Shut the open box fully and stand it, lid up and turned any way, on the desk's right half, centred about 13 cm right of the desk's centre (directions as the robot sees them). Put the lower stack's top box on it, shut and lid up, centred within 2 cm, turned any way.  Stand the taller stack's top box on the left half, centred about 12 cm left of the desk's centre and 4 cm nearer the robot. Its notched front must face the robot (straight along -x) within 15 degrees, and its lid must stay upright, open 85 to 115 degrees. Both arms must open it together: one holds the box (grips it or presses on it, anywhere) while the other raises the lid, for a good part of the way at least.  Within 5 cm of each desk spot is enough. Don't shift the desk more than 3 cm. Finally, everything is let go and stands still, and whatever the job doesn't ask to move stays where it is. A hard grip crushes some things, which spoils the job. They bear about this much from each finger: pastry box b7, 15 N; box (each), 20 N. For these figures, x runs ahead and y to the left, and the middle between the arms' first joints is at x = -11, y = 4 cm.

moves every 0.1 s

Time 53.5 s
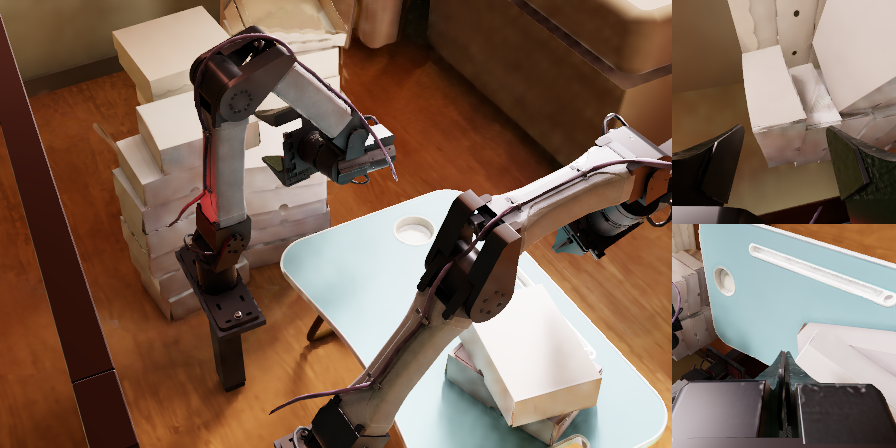C544 R583726475491584553556548433000 L468736558444520580511598483086

L489498508505499501500
L487498507504499501500
L488497507504499500500
L489497507505499500500
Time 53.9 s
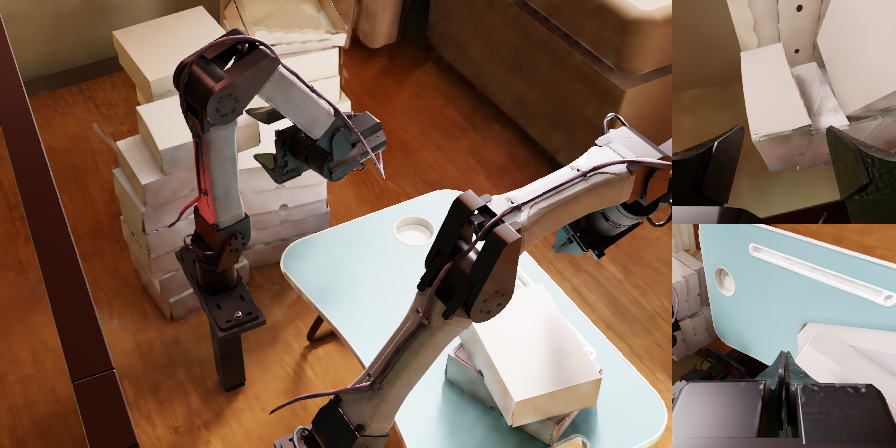C544 R583726475491584553556548433000 L464736559443519580510598483086

L489498507505499500500
L488498507504498500500
L492497506505498499500
L497497504505499498500
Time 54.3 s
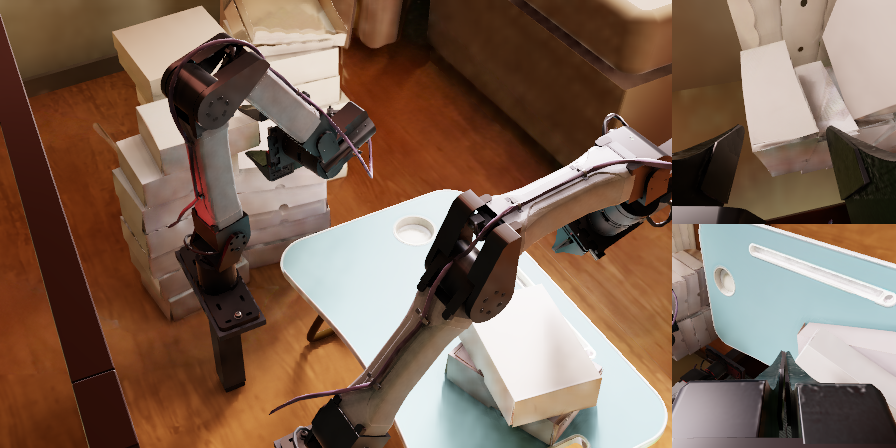C544 R583726475491584553556548433000 L461736561442518579508598483086

L499499502504500498495
L497500500504499499495
L497500499504499498493
L496500499504499498493
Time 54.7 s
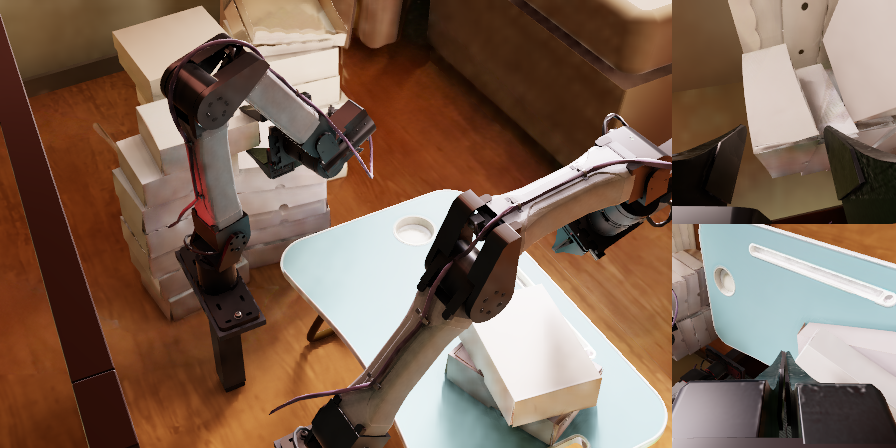C544 R583726475491584553556548433000 L461736561442518580508598484079

L497499499504499498493
L498498500504499498493
L500498501503499499493
L499499500501499500493
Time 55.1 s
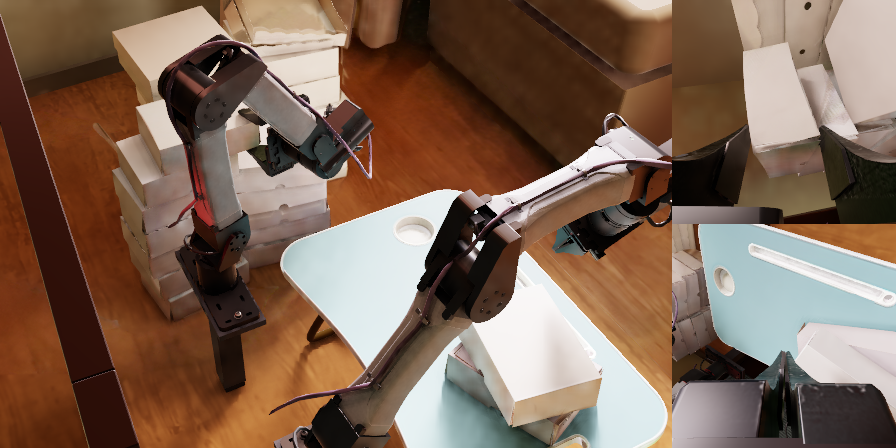C544 R583726475491585553556548432000 L461736561442517580510599487069

L499499500500500501493
L500500499500500501493
L500500499500500500493
L500500500500500500493
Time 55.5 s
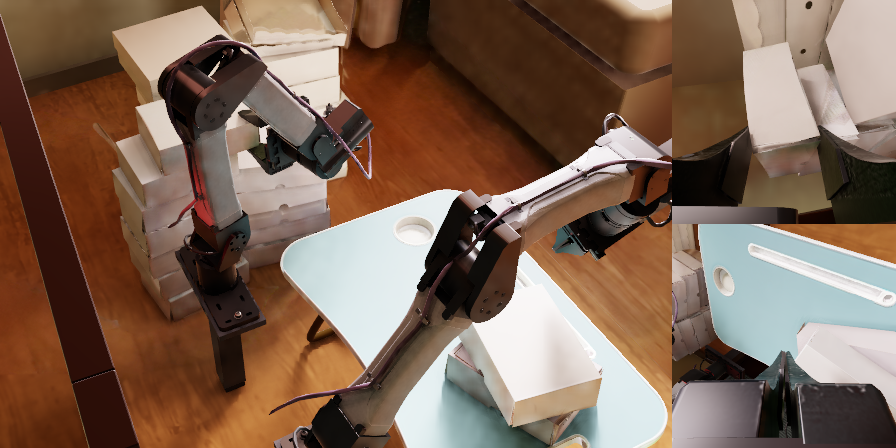C544 R583726475491585553556548432000 L460735561442516580510599487063

L500500500500500500495
L500500500500500500495
L500500500500500500506
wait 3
L500493500
L500486500
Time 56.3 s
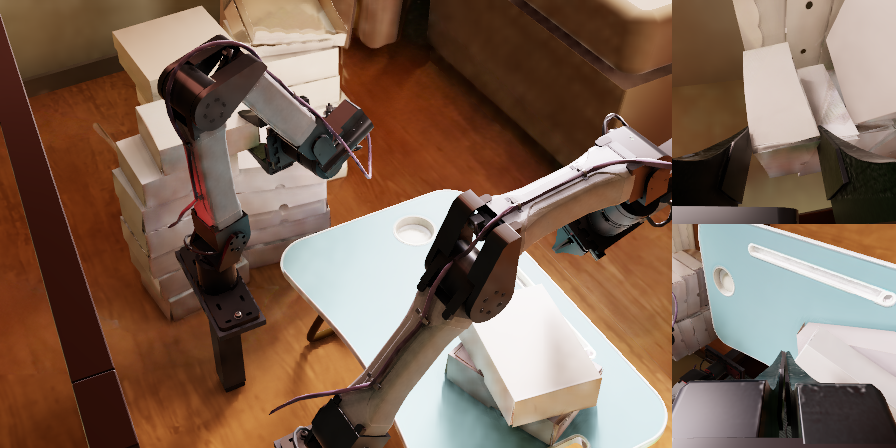C544 R583726475491585553556548432000 L460735561442516580510599487063

L504475499
L509467499
L509473500
L505484498
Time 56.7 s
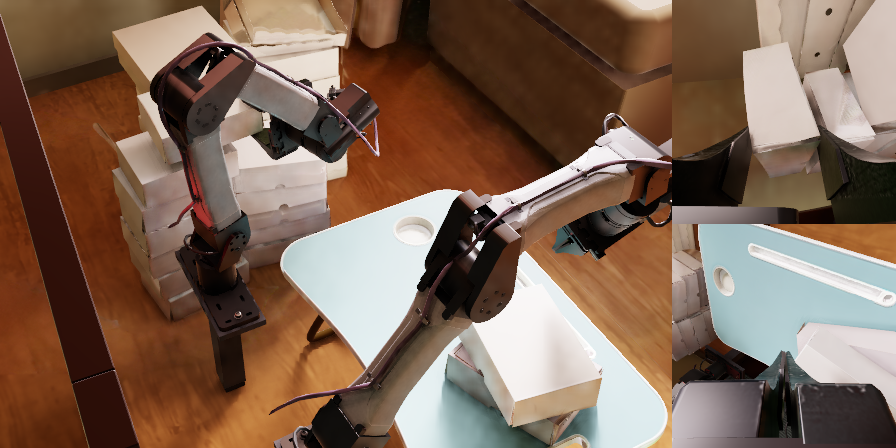C544 R583726475491585552556548432000 L462728562442516579513599489063

L500494496497500504500
L501496497498501503500
L503495499
L504495500
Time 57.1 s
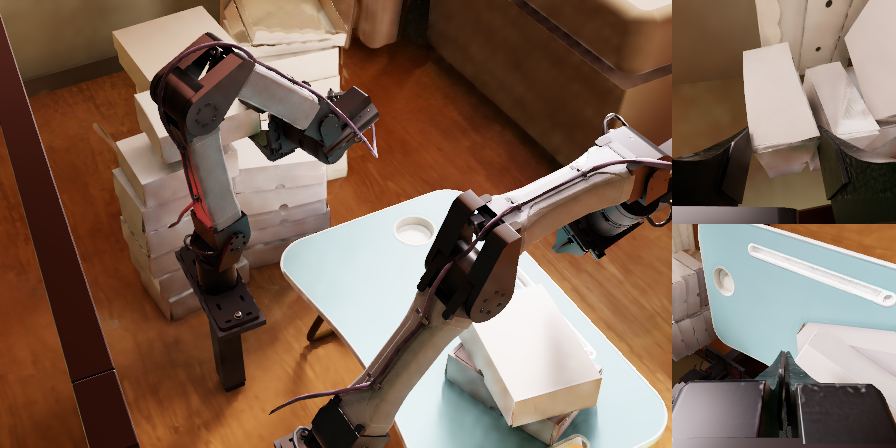C544 R583726475491585552556548432000 L461728561441517579511599487063

L504495501
L502496501
L501497501
hold
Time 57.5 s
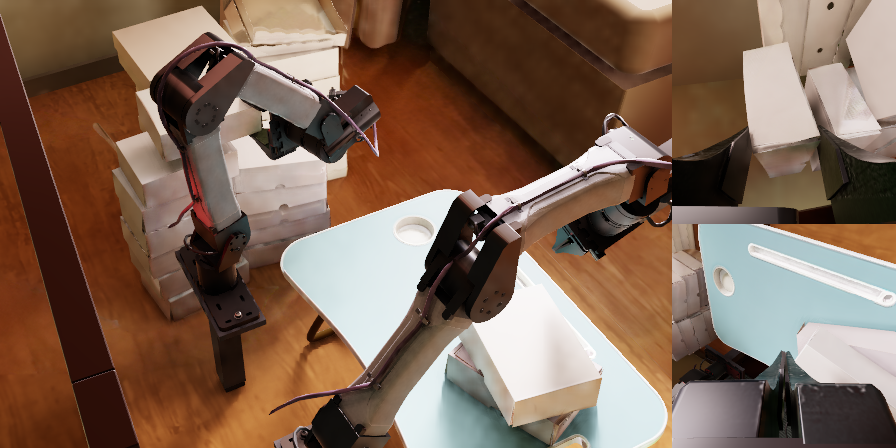C544 R583726475491585552556548432000 L462727561441516579510599487063

hold
hold
hold
hold
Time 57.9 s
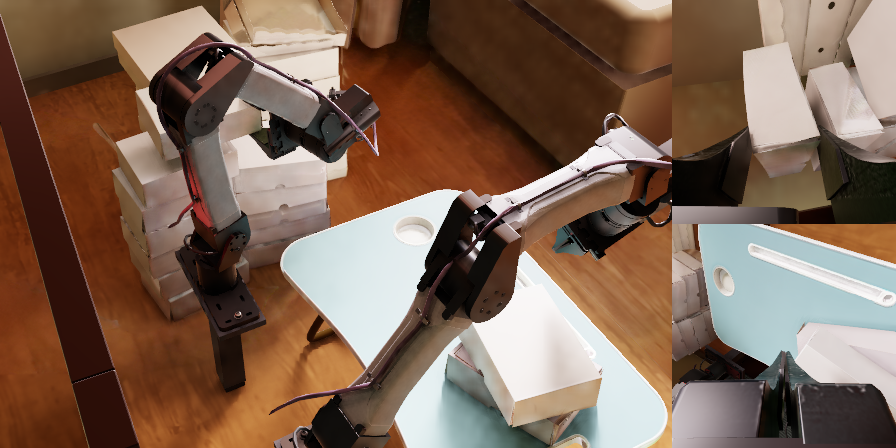C544 R583726475491585552556548432000 L462726561442516579510599487063

hold
hold
hold
L512500501
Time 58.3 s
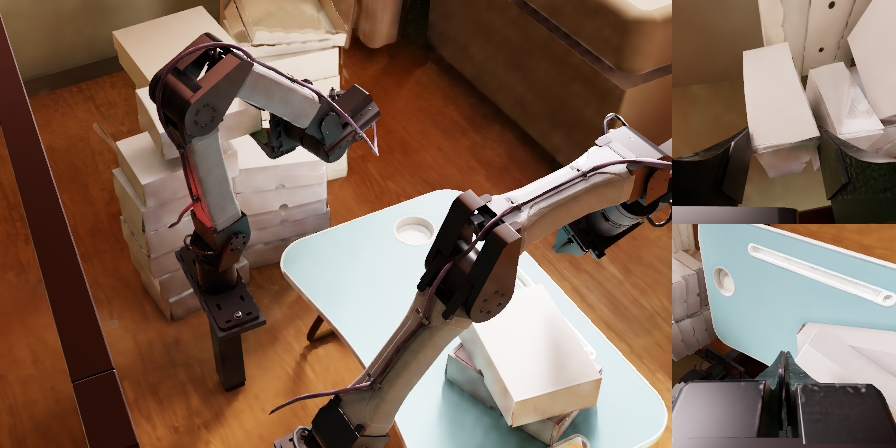C544 R583726475491585552556548432000 L462726561442516580510599487063

L523499502
L532500496500503500500
L530505486498506502500
L523506471497512504500
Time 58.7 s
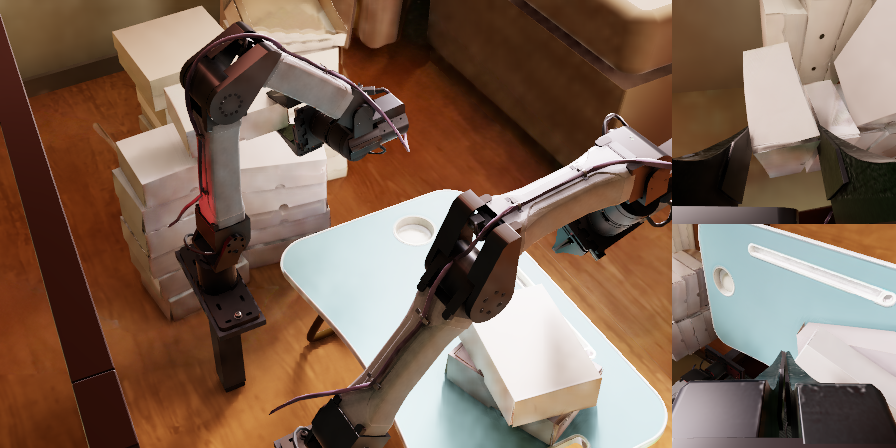C544 R583726475491585552556548432000 L475725561448516584513598489063

L520504465497515505500
L512504471497512505500
L509505470497512505500
L509506468497513506500
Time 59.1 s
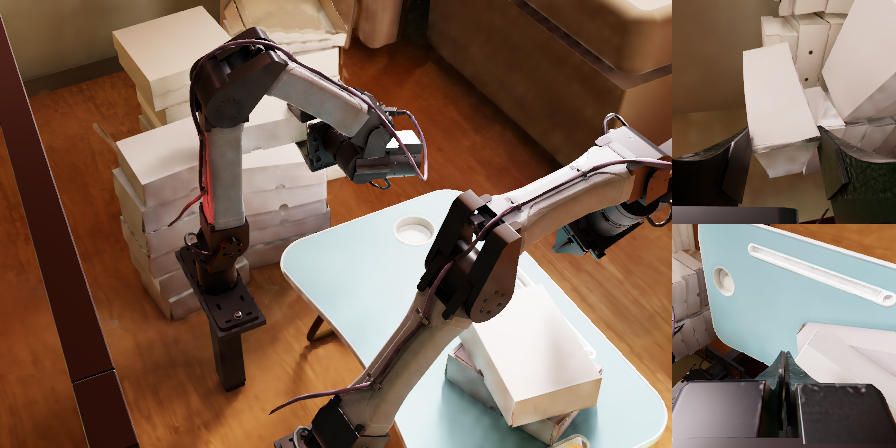C544 R583726475491585552556548432000 L484725551464516592513598488063

L507506469497513507500
L508508467497514508500
L507509466497514509500
L505509471497511509500
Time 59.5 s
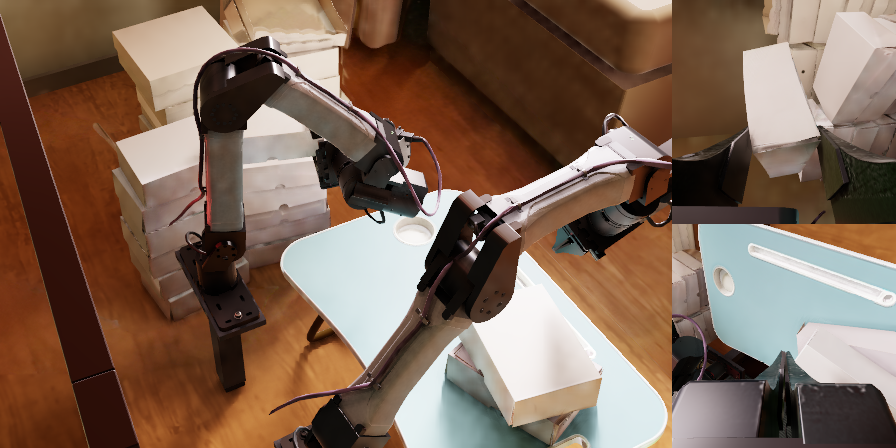C544 R583726475491585552556548432000 L493725541485515598512598487063

L507510470497512510500
L507511470497512510500
L505511474497510510500
L508513472498511511500
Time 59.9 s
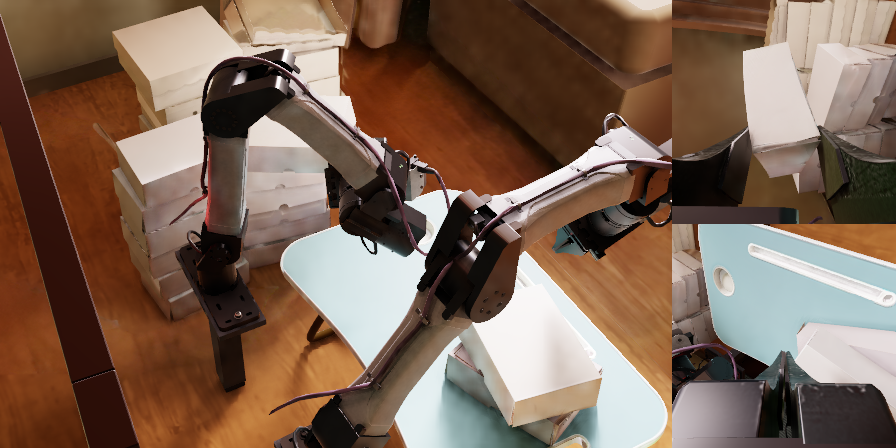C544 R583726475491585552556548432000 L501726531504514599510598486063

L509514472498511511500
L508514475498510511500
L510514473499511510500
L512516472499512509500
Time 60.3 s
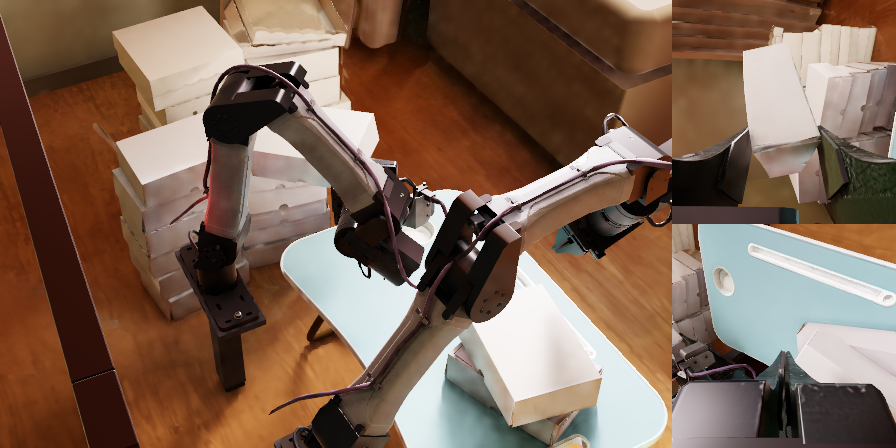C544 R583726475491585552556548432000 L507728522520514597505599485063

L512517473499511509500
L515518471499512507500
L516518471499513507500
L516518472500512507500
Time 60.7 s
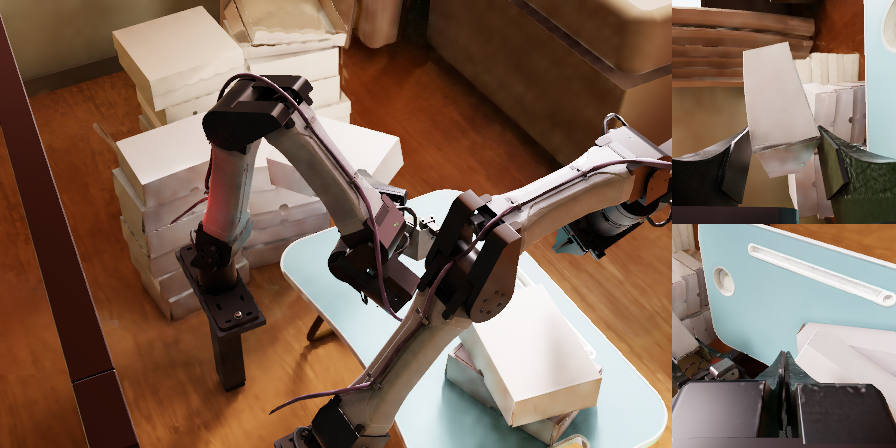C544 R583726475491585552556548432000 L513730511536514592501599484063

L517519469500513507500
L517520467501514507500
L517519465501514506500
L516520463501514506500
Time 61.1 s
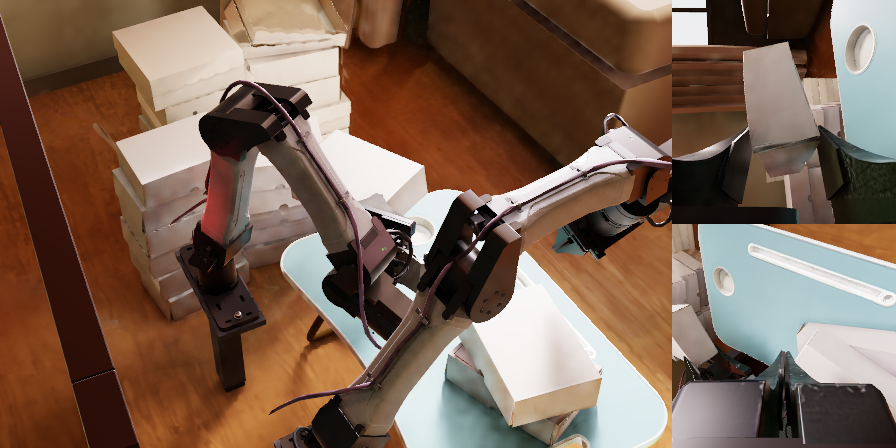C544 R583726475491585552556548432000 L519734500551516585497599484063

L515521463502513506500
L516521461502513505500
L511517472501508505500
R487501507 L510519473501509504500
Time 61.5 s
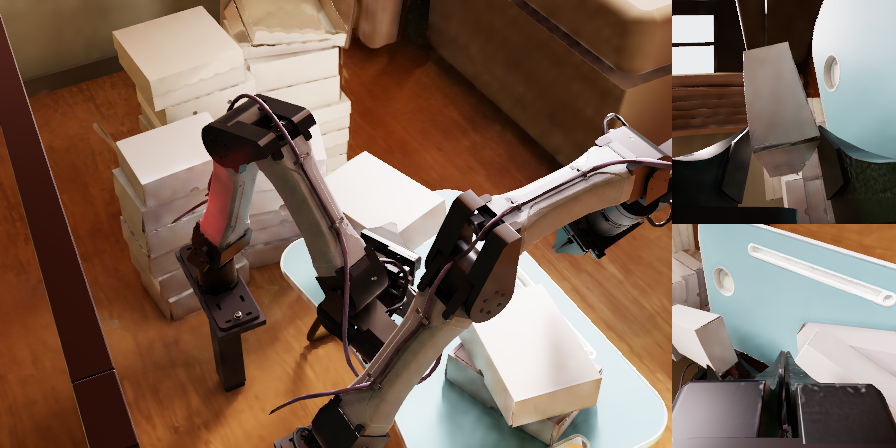C544 R583726475491585552556548432000 L523738488562516577494599484063

R474502515 L511522472501510505500
R461501521 L513527465502513505500
R472489519503502496500 L508525475503510506500
R477482520505503493500 L505528485502507507500
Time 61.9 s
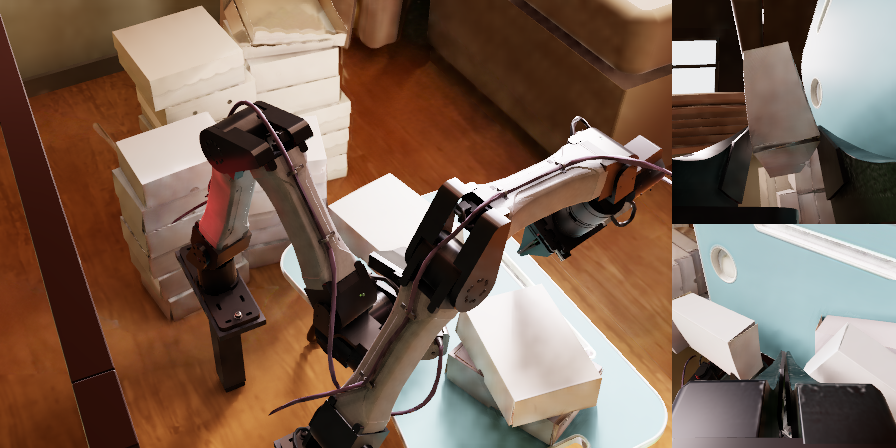C544 R571731480484586548556548433000 L527741478571517568493598483063

R478485520505505493500 L503530492502506508500
R471493521504505495500 L503534491500506509500
R478493518504504496500 L502531493500505509500
R478494521504503495500 L501531495499503509500
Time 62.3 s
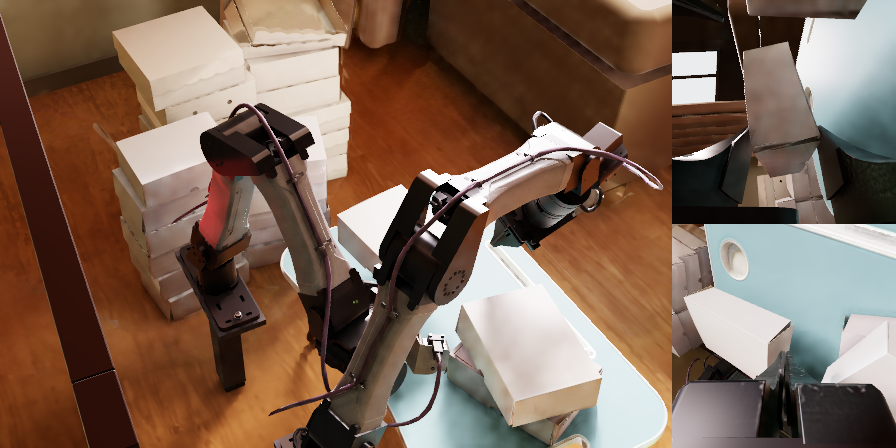C544 R562732485485586549556548432000 L529744474574518565490598484063

R478496521505504494500 L499532499499503509500
R471500522504505495500 L497535501499502510500
R478495519505504495500 L496532502500502509500
R482497520506504495500 L496530502500501508500
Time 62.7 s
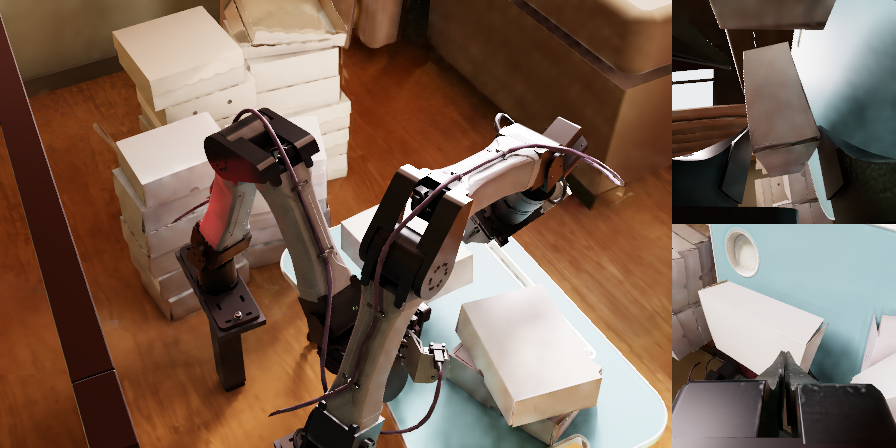C544 R552736490485587548556547432000 L530748473575521563487598483063

R483502520506505494500 L495529504500501507500
R476509520505505495500 L494529504501501507500
R482502518505504495500 L494527505501501507500
R487506519506504495500 L494523505501501507500
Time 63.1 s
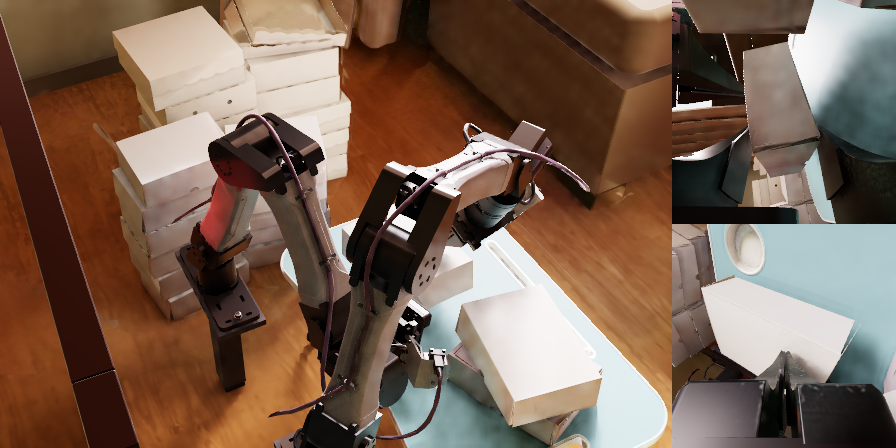C544 R544742494485587547556546431000 L530751473575521563487598483063

R493511518507504494500 L494521505501501507500
R491519516506504495500 L494520505501501507500
R493519515506503495500 L493519505501501507514
R498517515506503495500 L493519505501500507514
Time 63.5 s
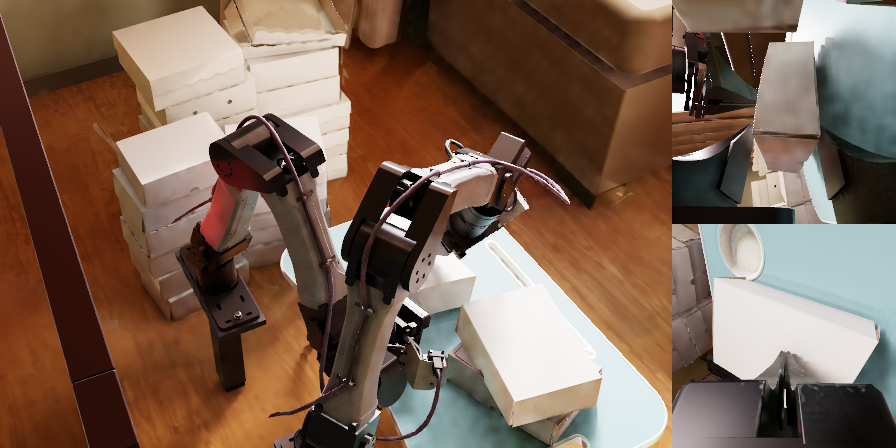C544 R540750497487587548556546431000 L530752474575522563486598483070

R503519512506503496500 L494516504501500506522
R504522510505503497500 L496511502500500504512
R503518508504503497500 L497506502499500502508
R502514507503503498500 L498502502
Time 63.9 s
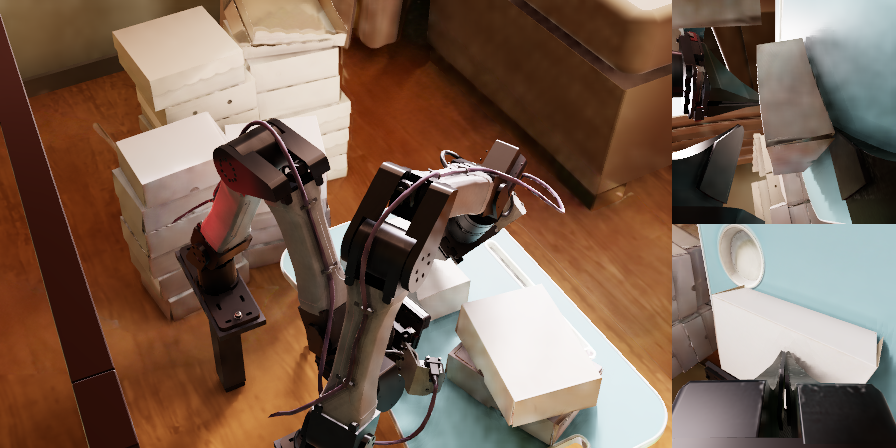C544 R540753498489585551556548432000 L529756474574525563482597483087

R502513506502502498500 L493501498497506504500
R502513505 L486502495495512508500
R502513504 L477501490495514509500
R501512503 L475500482495514508500
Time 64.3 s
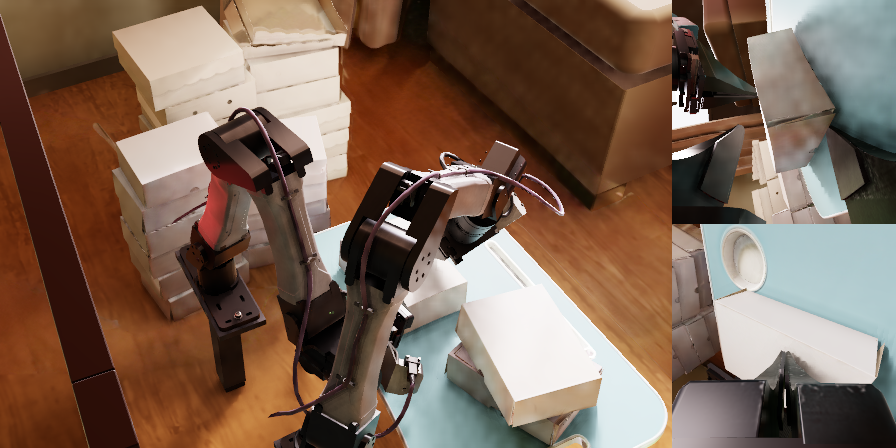C544 R540754499489585552555549432000 L523757473578531554475595483086

R501503502 L472497491496510504500
R502495502 L466494508497505502500
R502492502 L469493519498501500500
R510489513 L474496522499499498495
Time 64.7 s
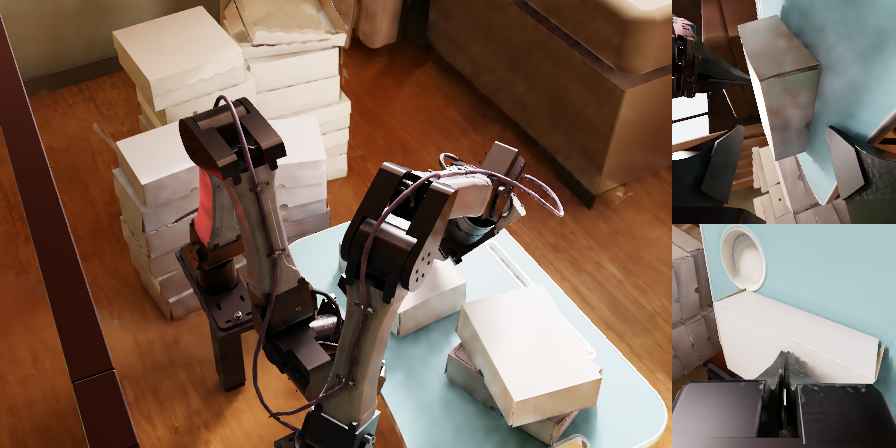C544 R540754499489585552555549432000 L514757474581534547470594484085

R516486521 L479500521499499496495
R519486525 L483501519500499496493
R515492518 L488502514499499495493
R510498511 L492504511499498496493
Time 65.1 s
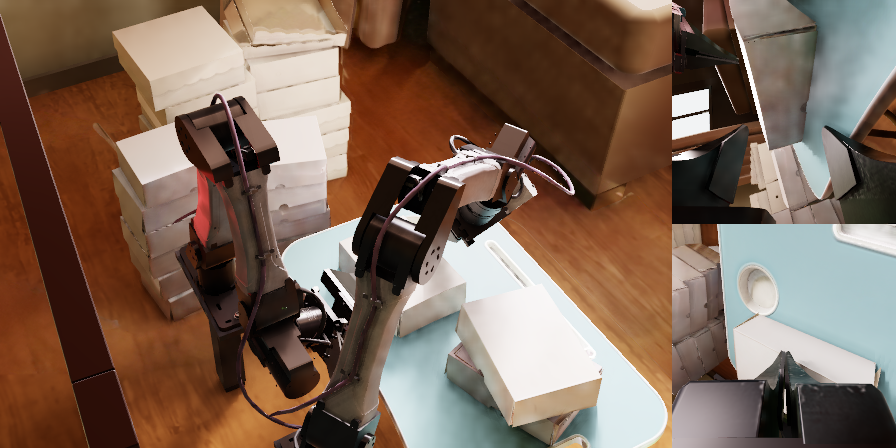C544 R546751508492584554556548433000 L508759479582531548473595485075

R508500508 L495505509499498497493
R508499507 L496506507500499498493
R508497506 L496506507500499499493
R507496505 L497507505499499498493
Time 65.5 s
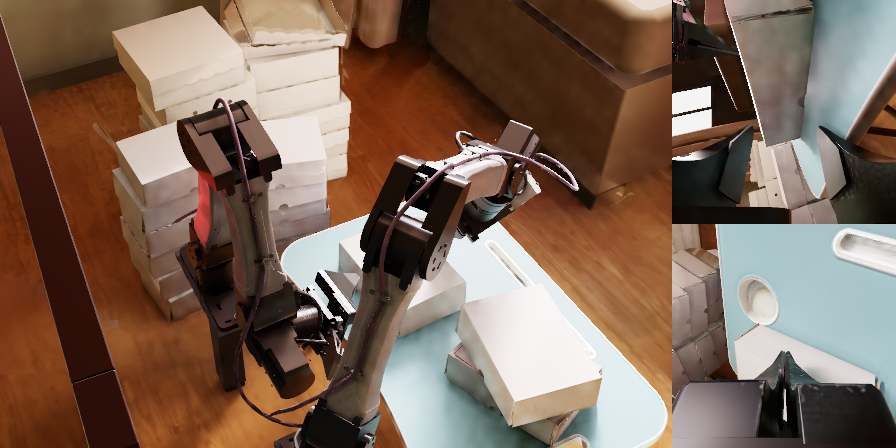C544 R548753511491584553556548432000 L507760481582529549474596486065

R507496505 L498507503498499498493
R508497505 L499507502498499498493
R508497505 L498507502498499498493
R506497502 L499506501497499498493
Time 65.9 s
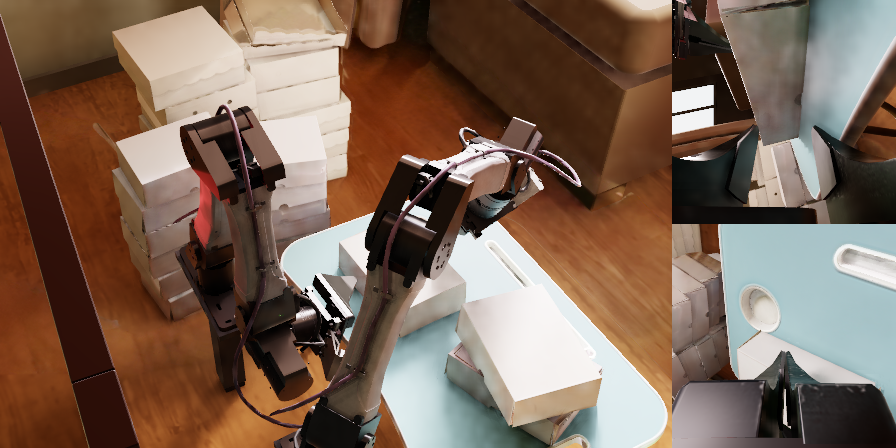C544 R550753513491585553556548432000 L506761482582528549475596487054

R504496499 L499505500497499499493
R503495498 L500504500497499499493
R503495498 L500503499497500499493
R503495498 L501502499498500499493
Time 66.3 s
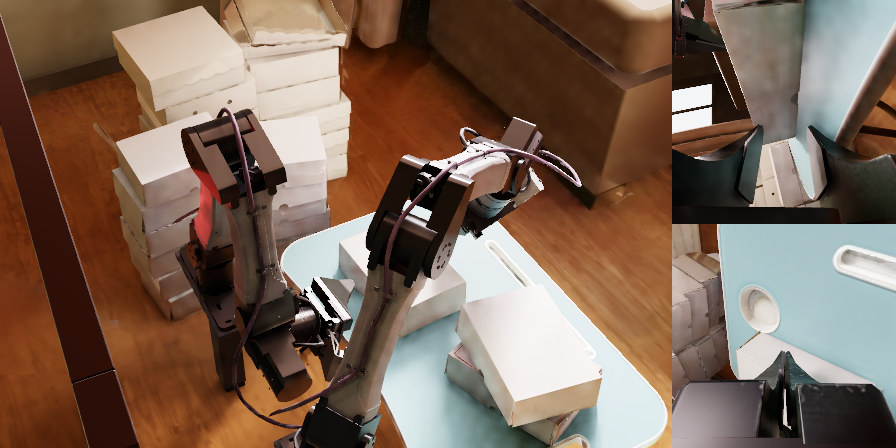C544 R550754513491585552556548432000 L506762483582528549476596486044

R503495498 L501501499498500499493
R502495499 L501500498498500499493
R501496500 L501500499499500500493
R501498500 L501500499500500500493
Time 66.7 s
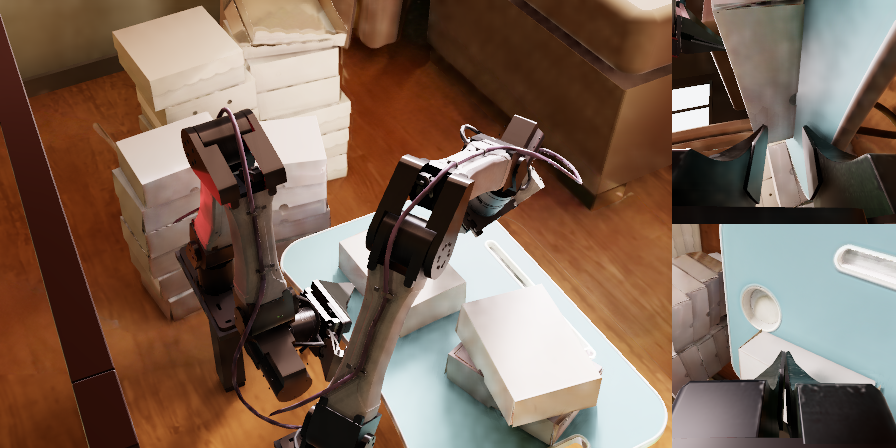C544 R550753513491585552555548432000 L506762482582528549476596485034

L501499500500500500493
L500499500500500500493
L500499500500500500495
hold
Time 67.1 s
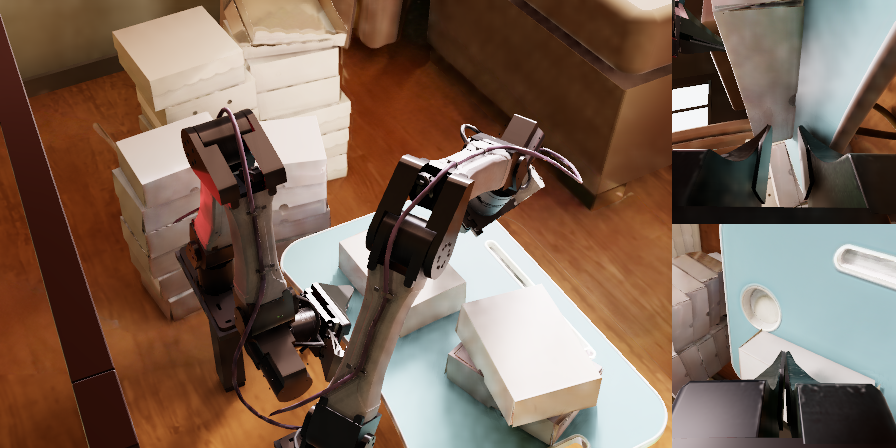C544 R550752513491585552556548432000 L506763482583528549476596484026

hold
hold
R494507498 L503500502
R489513497500501500500 L505500504
R486517495 L506501504
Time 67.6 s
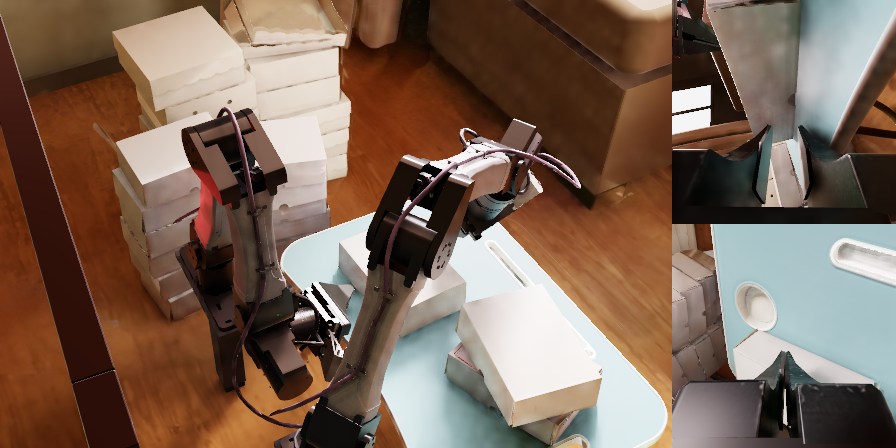C544 R549756511490586550555546430000 L506763483582528549475596486026

R490510498 L506500501
R491499503504502498500 L508500500
R492492506506502497500 L510500501498501498500
R492491504506502497500 L509500502
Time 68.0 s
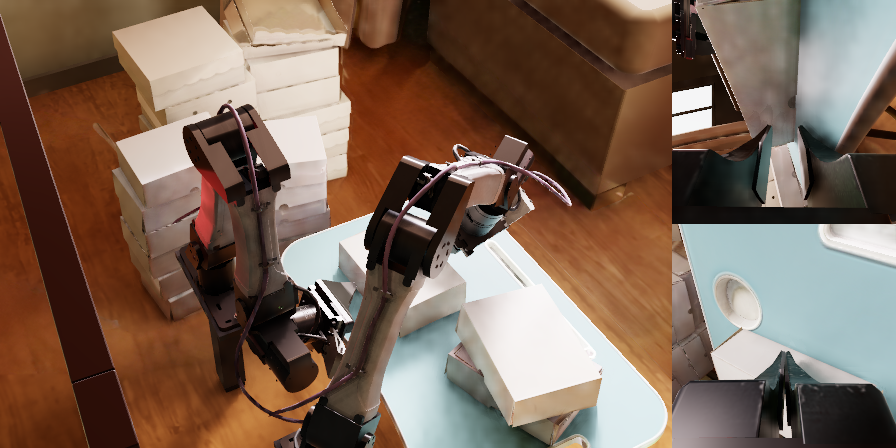C544 R546762509489588547554545429000 L507764485582529549474596487026

R492487504506502497500 L510499499498501498500
R494483505507502496500 L511499496497501498500
R494483506508501497500 L511499498497501498500
R492485504507501497500 L510499499497501498500
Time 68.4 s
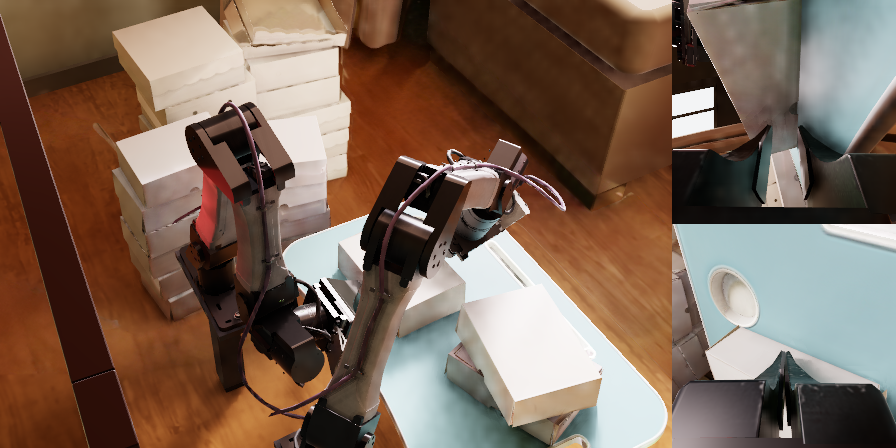C544 R544763508490588547554545429000 L509764486583528549474596489026

R491486503506501498500 L511498499497500498500
R491486503506501498500 L509498497496500498500
R491486504505501499500 L508498497496500498500
R489487503504500500500 L505499497497500498500
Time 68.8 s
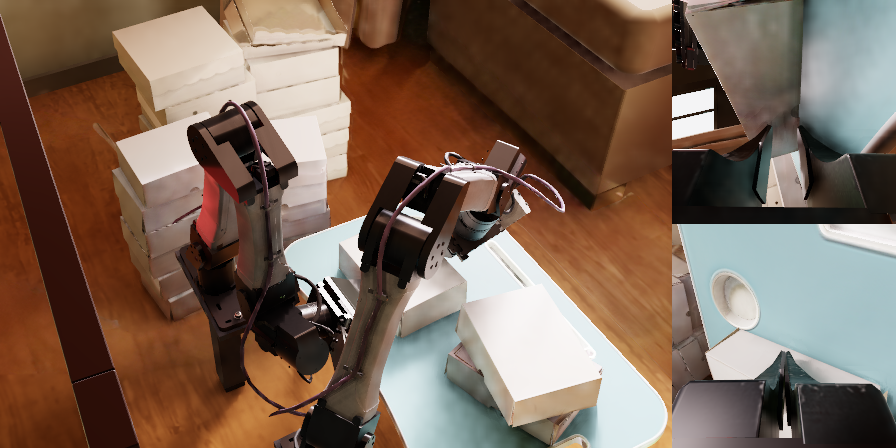C544 R545762508493587549555545429000 L511764487583529548473596489026

R488487502504500501500 L505498497496500497500
R488487502504500501500 L504499497496500497500
R488487502504500501500 L504498497496500497500
R488488502503500502500 L504498497497499498500
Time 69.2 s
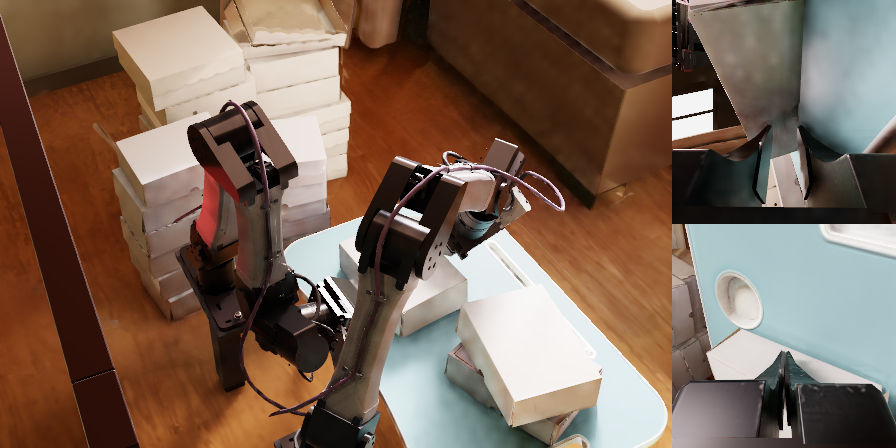C544 R545760508495586552555545430000 L511764487583529548474596488026

R488493502502499502500 L504498498497499498500
R490500500500499503500 L503498498
R492505497498499504500 L503498497
R493506496498499504500 L502498497
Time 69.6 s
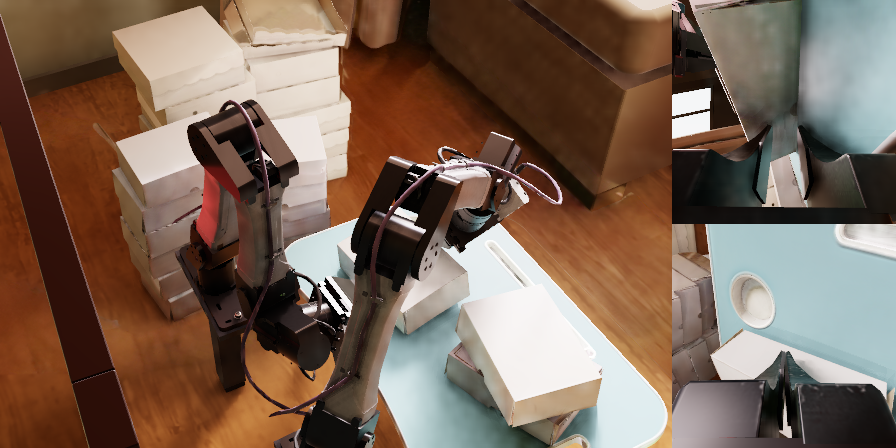C544 R544758510496584554555547431000 L511764487583529548475596486026

R493506496498499504500 L502499497
R493505496498499504500 L502499498
R493505496498499503500 L502499498
R493505496498499503500 L502499498
R493505496498499503500 L502499498
R493505496498499503500 L501499498
R493505496498499503500 L501499498
R493505496498499503500 L501499498
R493505496498499503500 L501499498
R493504496498499503500 L501499498
R493504496498499503500 L501499499
R493505496497499503500
R493504496498499503500
R495507495498499503500
R496509495498499503500
R498511494498499503500
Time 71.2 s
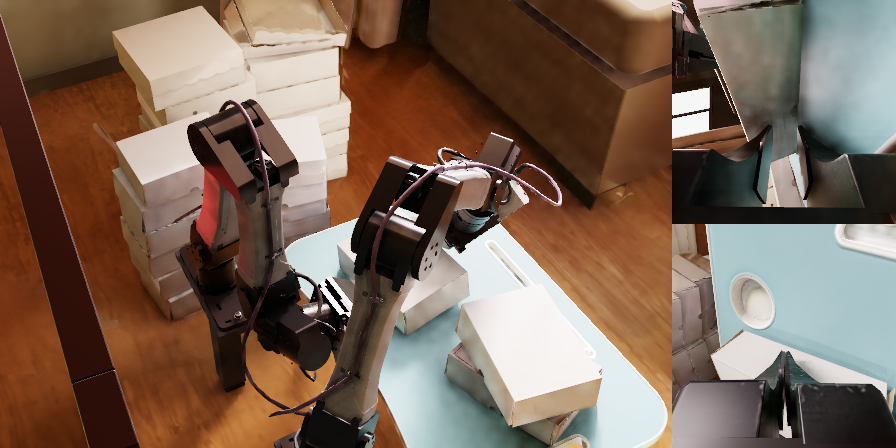C544 R545758510496584555555547432000 L512764486583529548475596485025

R498513494497499503500
R499515493497499503500
R500517493497499503500
R500517492497499503500
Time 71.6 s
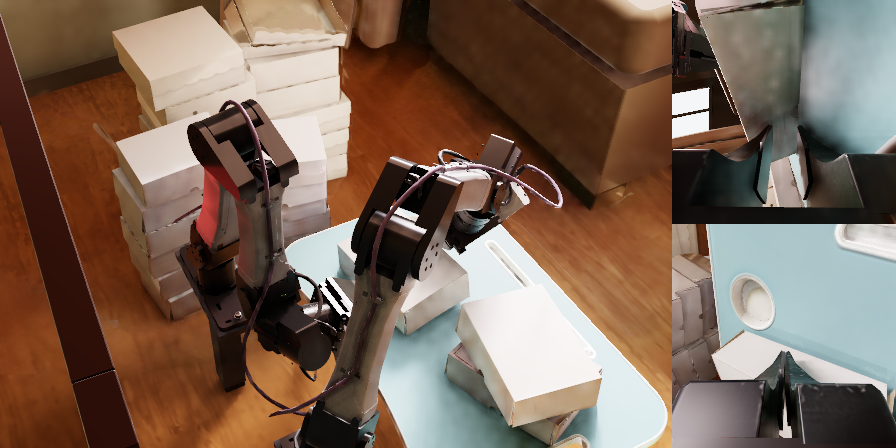C544 R545758510496583555555548432000 L512764486583529548475596485025

R500516493497499503500
R499515493496499503500
R499515494496499503500
R499515494496499503500
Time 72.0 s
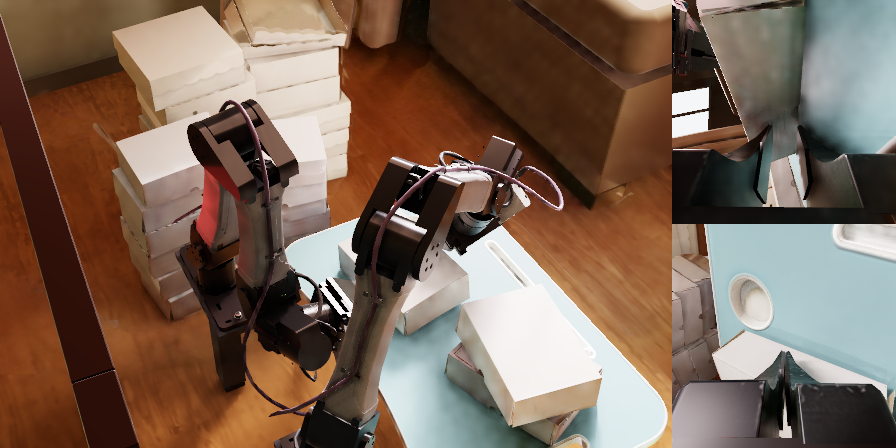C544 R545759510496583555555548432000 L512764486583529547475596485025

R499515494496499503500
R498513494497499502500
R497511495497498502500
R497510495497498502500
R497510495497498502500
R497510495497498502500
R497510495497498502500
R497510495497498502500
R497510495497499502500
R497510495497499502500
R497510495497499502500
R497510495497499502500
R497510495497499502500 L499497500501500500505
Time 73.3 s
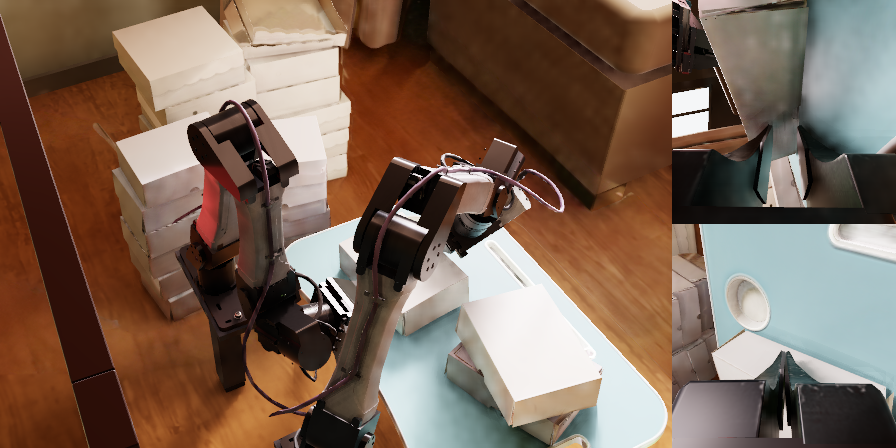C544 R545760510495583555555548432000 L512764486583529548476596485025

R498510495497499502500 L498495500501500500505
R497510495497499502500 L497491499501500500511
R497510495497498502500 L497488499501500501509
R496510495497498502500 L497486499502500502512
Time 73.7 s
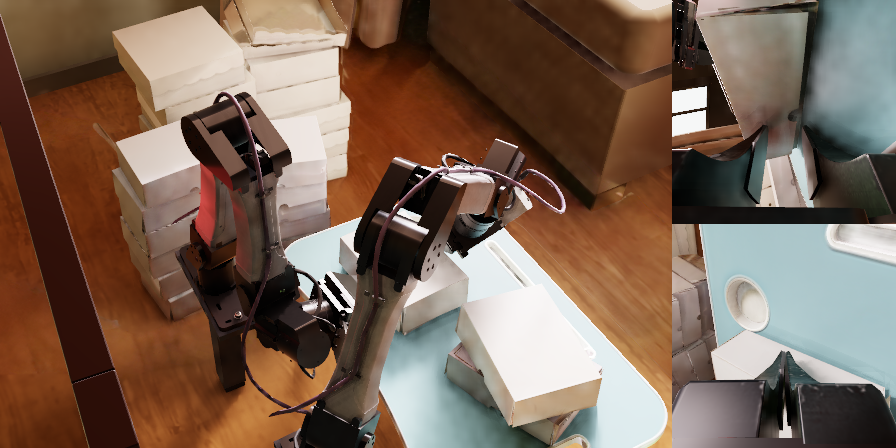C544 R546760509496583555555548432000 L511761486583529547476596483036

R496510495497498502500 L497485499502500502508
R495510496497498502500 L498483500502500505508
R494510496496498503500 L498480501501501507500
R494510496497499503500 L499477502500501510505
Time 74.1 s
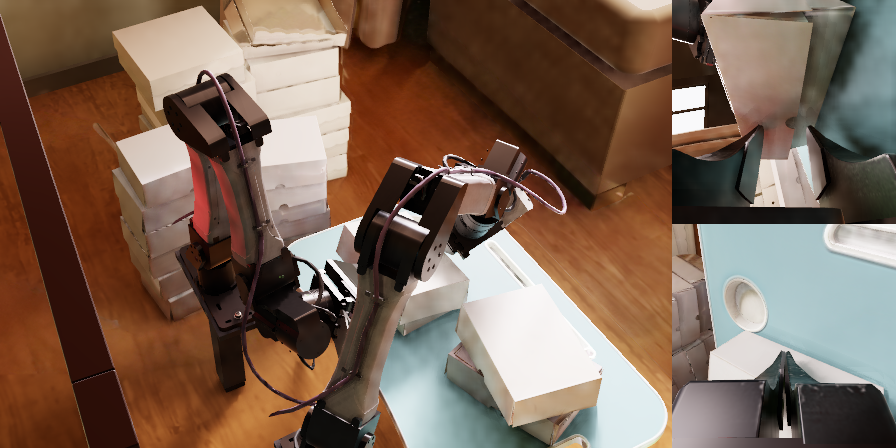C544 R546760509495583555555548432000 L512754485584529547478596480045

R494509496497499503500 L500478503499501513500
R496506497 L500483507500502517500
R499506498 L499488509501503520500
R500506498 L499492510502504522500
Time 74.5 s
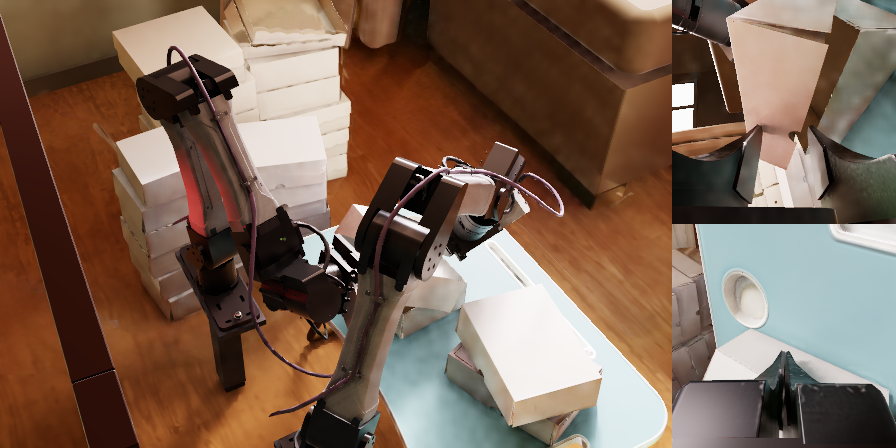C544 R544761509492584554554549432000 L515742485582533546478594473047

R503506499 L501493510502504522500
R505504500 L505490512502505521495
R507502501 L509487513502505520495
R509500501499500497500 L506495510502506518500
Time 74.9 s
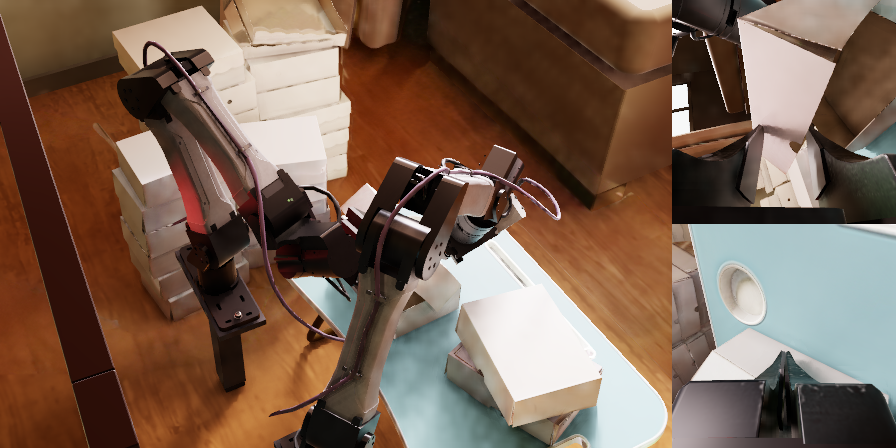C544 R542763508489585552553549431000 L519732490579539547472591471044

R513496504500500496500 L507497508501507520500
R520490508502501494500 L508498506499508522500
R530485515504501493500 L511496507496507523500
R541480522506501491500 L512496506494507522500
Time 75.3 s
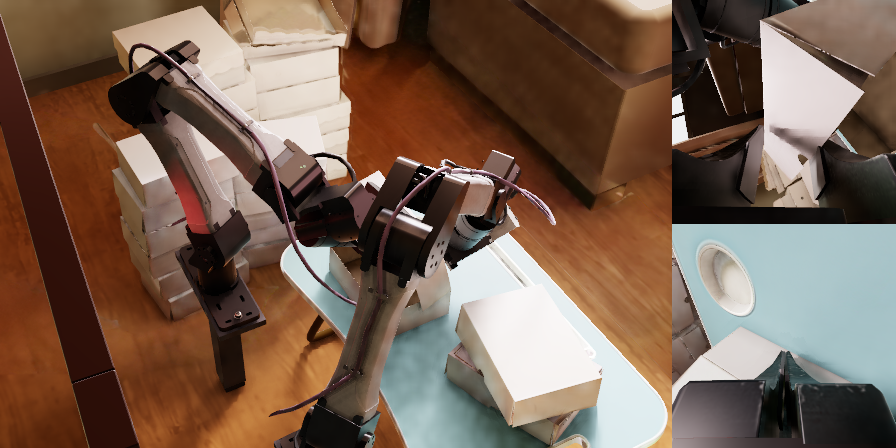C544 R539765506483587545550547428000 L524725494575548546463587468043

R555470532508502489500 L512500505493508523500
R564464534509502487500 L513505505493508524500
R557467527509502488500 L508512500494508522500
R560468510508503488500 L507515498494508521500
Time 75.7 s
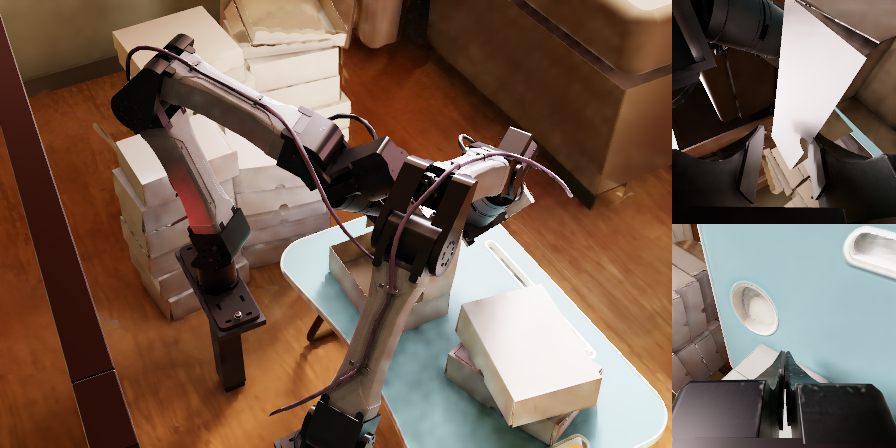C544 R546760514483586547552549430000 L530720498569558542454581464043

R562468497506503489500 L507515498493508521500
R562469497507502489500 L507514499494507519500
R560469496506505482500 L507513499493506517500
R553472492503508476500 L506515498493507517500
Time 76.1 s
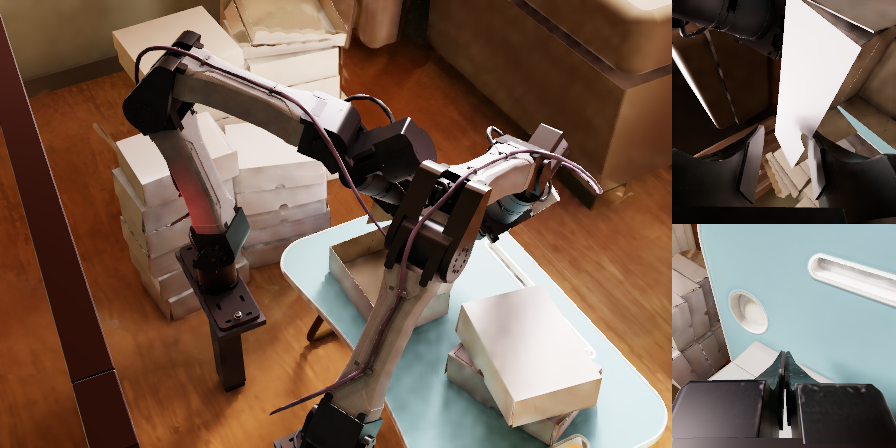C544 R555756511484587547550548428000 L535718501564566539446575462043

R551469487501511471500 L506515498493506516500
R554458484501513466500 L505515497493506515500
R554450494505511467500 L501517493494506513500
R552449504509509470500 L497518492495505512500
